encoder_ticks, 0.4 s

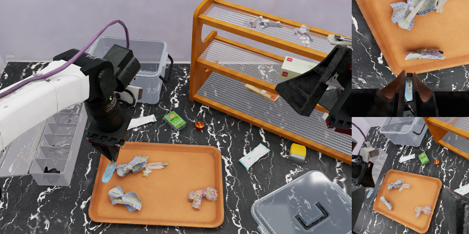R joints 5 47 63 -30 -21 27, 261 -205 362, 88 43 -21, 28 -82 -49, 92. L joints -29 105 88 -64 0 -13, 298 133 124, 15 -8 -99, -27 -96 4, 7. Camera -115 -3 734, 65 0 -76, 1 -100 0
2103,2581,2769,1709,1808,2350,92,1721,3238,3054,1314,2049,1904,7

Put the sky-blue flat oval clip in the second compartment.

2103,2581,2769,1709,1808,2350,92,1827,3163,3006,1369,2211,2270,0
